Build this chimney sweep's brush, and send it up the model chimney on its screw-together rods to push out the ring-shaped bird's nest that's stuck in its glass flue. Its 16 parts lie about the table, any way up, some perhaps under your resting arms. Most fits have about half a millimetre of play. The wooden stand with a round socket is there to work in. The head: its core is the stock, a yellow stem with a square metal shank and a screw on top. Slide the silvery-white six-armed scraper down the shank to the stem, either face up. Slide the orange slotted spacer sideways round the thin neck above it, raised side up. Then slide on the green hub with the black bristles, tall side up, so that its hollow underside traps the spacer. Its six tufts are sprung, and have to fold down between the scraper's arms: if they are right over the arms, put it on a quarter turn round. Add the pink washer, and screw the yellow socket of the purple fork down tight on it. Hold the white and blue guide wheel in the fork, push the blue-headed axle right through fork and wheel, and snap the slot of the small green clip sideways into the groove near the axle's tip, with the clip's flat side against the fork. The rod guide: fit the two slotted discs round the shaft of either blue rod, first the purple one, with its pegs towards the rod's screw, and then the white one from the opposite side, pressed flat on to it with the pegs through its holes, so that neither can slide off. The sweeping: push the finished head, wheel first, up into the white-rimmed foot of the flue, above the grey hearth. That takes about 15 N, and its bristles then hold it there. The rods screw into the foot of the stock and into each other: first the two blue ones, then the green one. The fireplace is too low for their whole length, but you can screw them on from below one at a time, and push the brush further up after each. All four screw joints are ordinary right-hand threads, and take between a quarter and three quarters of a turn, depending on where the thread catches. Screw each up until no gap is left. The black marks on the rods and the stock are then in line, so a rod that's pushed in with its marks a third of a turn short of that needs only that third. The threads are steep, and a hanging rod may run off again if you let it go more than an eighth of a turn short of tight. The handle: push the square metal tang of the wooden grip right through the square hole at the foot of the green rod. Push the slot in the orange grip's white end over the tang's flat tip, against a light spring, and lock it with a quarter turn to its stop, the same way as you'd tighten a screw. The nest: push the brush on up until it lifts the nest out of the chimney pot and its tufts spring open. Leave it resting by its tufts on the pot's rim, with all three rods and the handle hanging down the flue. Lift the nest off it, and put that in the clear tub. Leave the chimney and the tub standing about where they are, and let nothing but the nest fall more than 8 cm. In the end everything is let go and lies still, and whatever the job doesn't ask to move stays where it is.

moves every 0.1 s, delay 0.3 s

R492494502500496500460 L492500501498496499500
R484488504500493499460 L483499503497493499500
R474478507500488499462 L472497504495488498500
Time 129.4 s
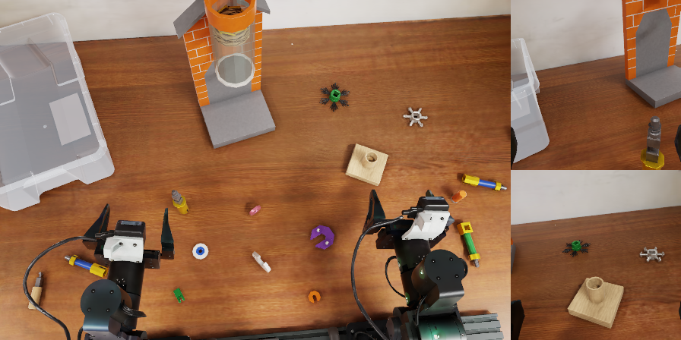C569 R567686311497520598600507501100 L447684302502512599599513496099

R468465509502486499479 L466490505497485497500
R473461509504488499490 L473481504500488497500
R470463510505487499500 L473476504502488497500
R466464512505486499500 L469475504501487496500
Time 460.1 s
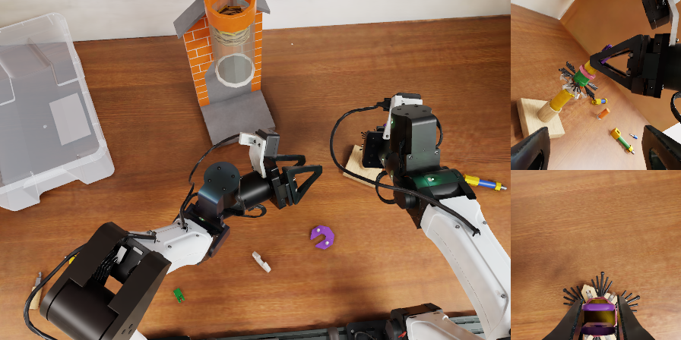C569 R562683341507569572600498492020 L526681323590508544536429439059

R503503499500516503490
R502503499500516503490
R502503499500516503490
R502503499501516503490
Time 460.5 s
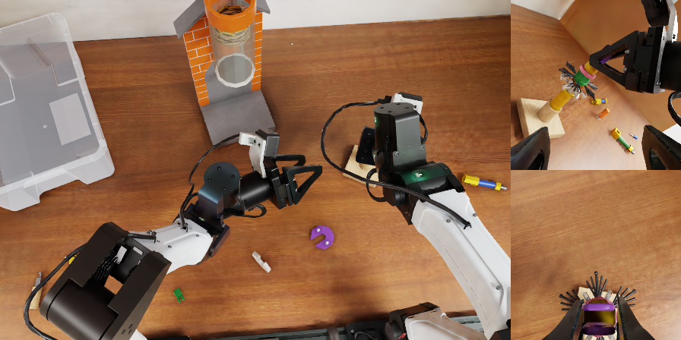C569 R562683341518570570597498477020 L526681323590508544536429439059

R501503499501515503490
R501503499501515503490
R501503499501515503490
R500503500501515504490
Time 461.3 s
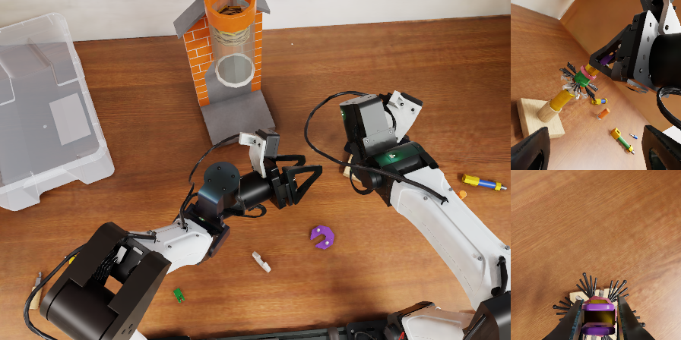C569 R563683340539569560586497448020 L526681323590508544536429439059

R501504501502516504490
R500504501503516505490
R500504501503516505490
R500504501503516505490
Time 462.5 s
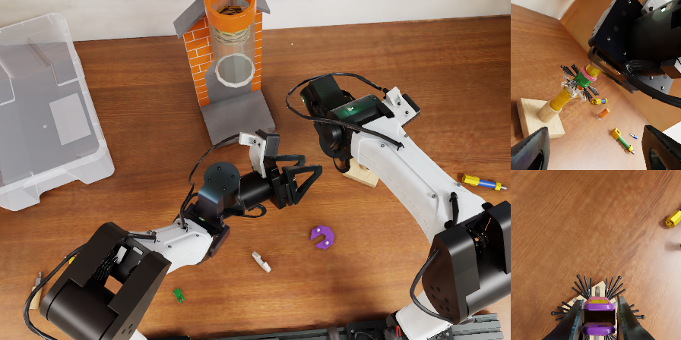C569 R563683339563568537554496416020 L526681323590508544536429439059

R502507501503518505490
R502507501503518505490
R502507500503518505490
R502507500503518506490
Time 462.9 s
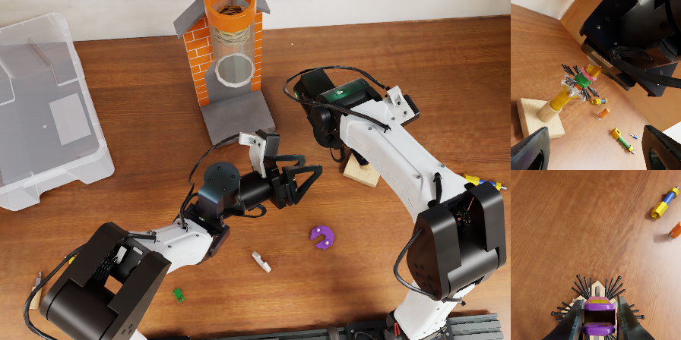C569 R563683339568568528541496409020 L526681323590508544536429439059

R502508500502517506490
R502508501502515506490
R502508501502513506490
R503508501502510506490
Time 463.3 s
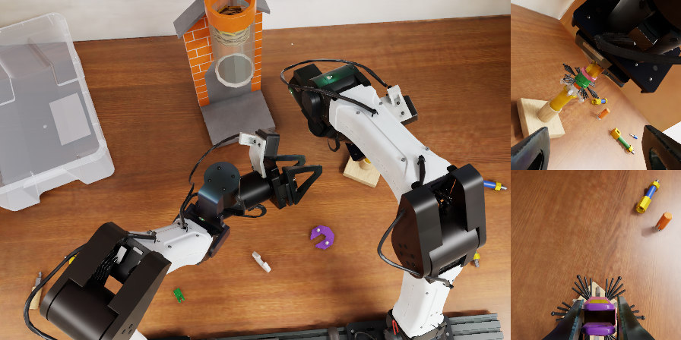C569 R563683339572567518528497404020 L526681323590508544536429439059

R503508501502508506490
R501507500502505506490
R499506500502504506490
R499506500501503506490
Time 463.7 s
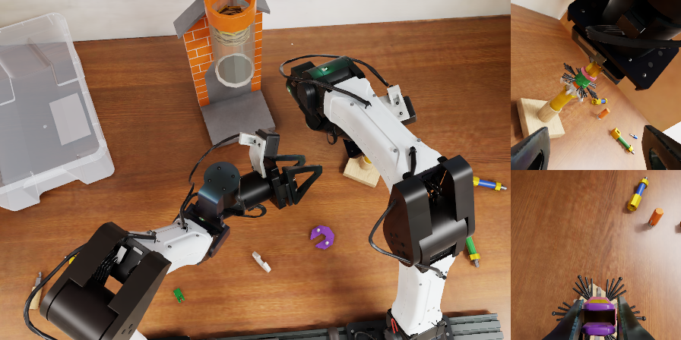C569 R563683339573567514520498402020 L526681323590508544536429439059

R499506500501503506490
R499506500501503506490
R499506500501503506490
R499506500501504506490
R500505499500503506490
R500505500501503505490
R500505500500503505490
R500505500500503505490
R500505500501503505490
R500505500500503505490
R500505500500503505490
R500505500500503505490
R500505500501503505490
R500505500500503505490
R500503499500503505490
R500501500500503505490
R500501500501503505518
R499501501501503505518
R499501501501502505512
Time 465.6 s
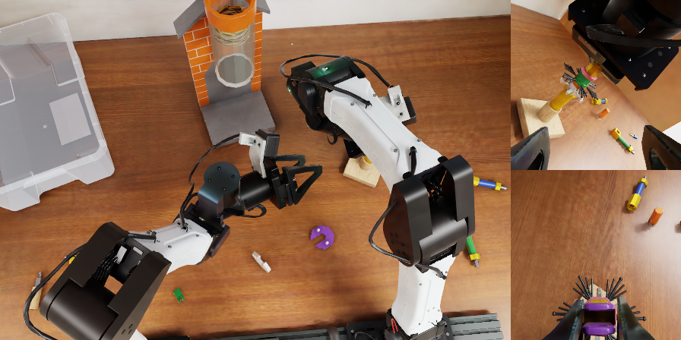C569 R563683339573567514519499402020 L526681323590508544536429439059

R500497503503501502500
R501495504503501501500
R502494504503500500500
R502494505504500500500
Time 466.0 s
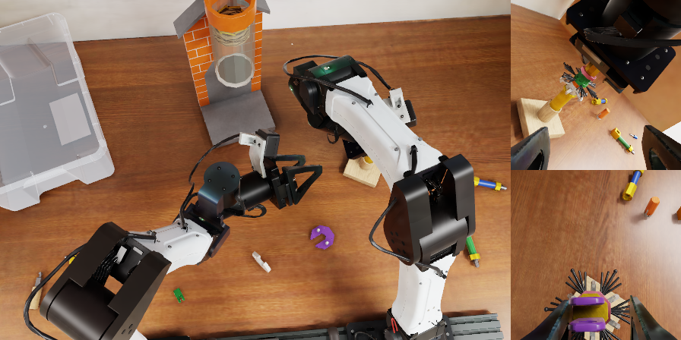C569 R563685337570571510517497402036 L526681323590508544536429439059

R502494505504500500500
R502494504504500500500
R503493504503500500500
R503493504503500500500
R503493504503500500500
R502493505504500500500
R502493505504500500500
R502493505504500499500
R502493505504500499500
R502493505504500500500
R502493505504500500500
R502493505504500500500
R497484506504500500500 L498506504499499504495
R492474506505499501500 L496512507498497508495
R480467503508497505500 L493514509499495512495
R470466499511496509500 L491508512502495513500
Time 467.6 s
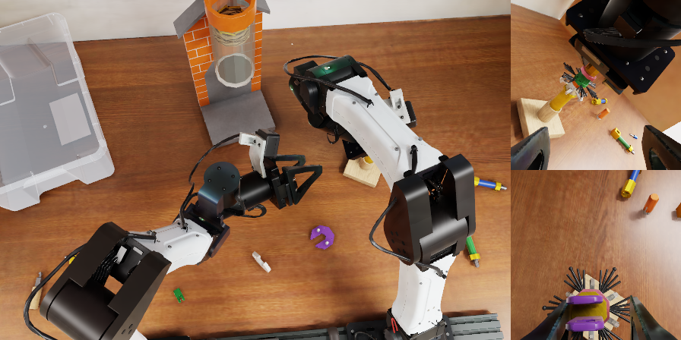C569 R563686337570571509516497401036 L526682323590509544537429440058

R462464493513494512500 L490501516505494513500
R472466494512496510500 L493491516508495508500
R474462490513496512500 L492492514507496509500
R472461486514495514500 L489498511505496512500
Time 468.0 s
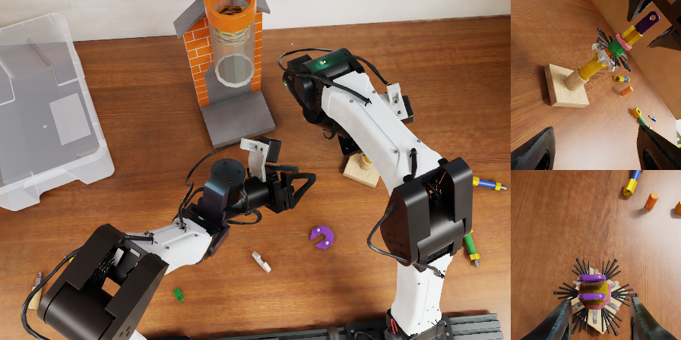C569 R558681337567573512519499402036 L524692322586528543548429449052

R466459483514494516500 L487500511504496513500
R471460479510490517493 L484501510505497516500
R479464478506488517493 L480504509504497520500
R502477485497485511500 L476504506504499522500
